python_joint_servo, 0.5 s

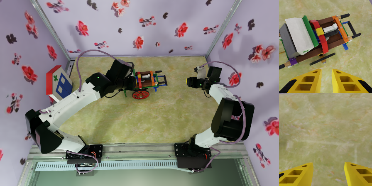R joints -14 90 54 -11 -23 -13, 408 -353 120, 70 20 -69, 15 -98 -13, 43. L joints -45 86 81 -41 -5 -27, 312 31 252, 56 -40 -72, -33 -91 25, 14. Camera -106 -5 847, 50 -1 -86, -1 -100 0
right.servo_j([-0.249, 1.579, 0.939, -0.198, -0.400, -0.220])
right.gripper.move(0.043)
left.servo_j([-0.785, 1.493, 1.407, -0.722, -0.096, -0.463])
left.gripper.move(0.014)

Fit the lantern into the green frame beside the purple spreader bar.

right.servo_j([-0.291, 1.629, 0.864, 0.000, -0.143, -0.058])
right.gripper.move(0.044)
left.servo_j([-0.680, 1.370, 1.230, -0.486, 0.288, -0.511])
left.gripper.move(0.013)
